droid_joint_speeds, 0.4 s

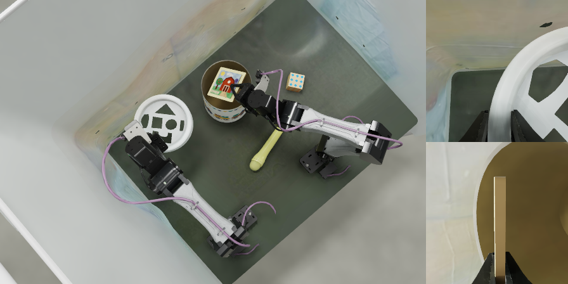R joints 28 76 57 -15 17 93, 376 -81 247, 84 12 -54, -50 -22 -84, 4. L joints 5 93 103 -59 4 5, 423 258 333, 67 -1 -74, -2 -100 0, 16. Camera 182 172 1480, 8 -7 -99, -64 -77 0

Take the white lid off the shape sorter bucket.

[0.01, 0.00, 0.00, 0.00, 0.01, 0.01, 1.00, 0.00, 0.00, 0.00, 0.00, 0.00, 0.00, 1.00]
